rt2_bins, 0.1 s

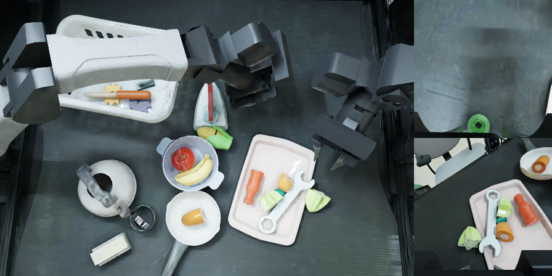R -30 -248 80, -67 33 -66, 59 78 -20, 34. L 139 -101 31, 6 -57 -82, -99 -11 0, 55. Camera -118 -10 718, 21 0 -98, -2 -100 -1

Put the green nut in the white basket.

0 128 128 128 128 128 128 138 128 128 128 128 128 128 66
